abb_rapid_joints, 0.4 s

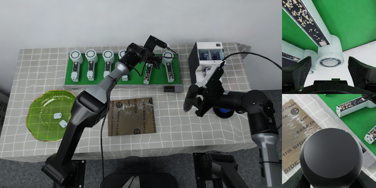R joints -11 58 -49 40 67 -70, 227 -198 244, 42 55 -72, 78 -63 -2, 37. L joints -36 139 -129 -1 48 1, 492 -81 99, 45 -34 -83, 61 79 1, 75. Camera -9 7 857, 38 -3 -92, -5 -100 1
T_ROB_R: MoveAbsJ [-11.0,58.1,-49.3,40.5,67.3,-69.6], vmax, fine, tool0;
T_ROB_R: g_MoveTo 36.6;
T_ROB_L: MoveAbsJ [-36.0,139.0,-128.7,-1.3,48.5,1.0], vmax, fine, tool0;
T_ROB_L: g_MoveTo 75.1;

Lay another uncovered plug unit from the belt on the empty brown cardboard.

T_ROB_R: g_MoveTo 0.0;
T_ROB_L: MoveAbsJ [-36.1,139.2,-127.4,-1.3,46.6,0.9], vmax, fine, tool0;
T_ROB_L: g_MoveTo 37.9;
